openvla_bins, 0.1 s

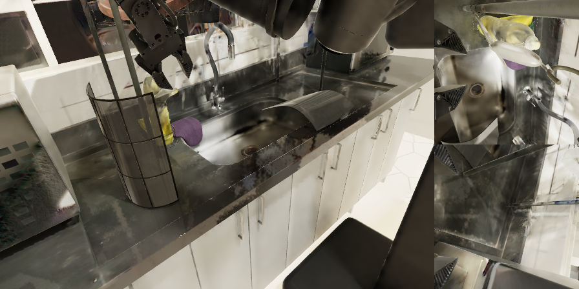R 684 -523 1057, -62 34 71, 51 -51 69, 103. L -97 -161 602, 14 28 95, 82 -57 4, 44. Camera 462, -10 -84 -53

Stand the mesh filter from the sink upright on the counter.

128 128 128 128 128 128 255 138 129 133 128 131 124 111
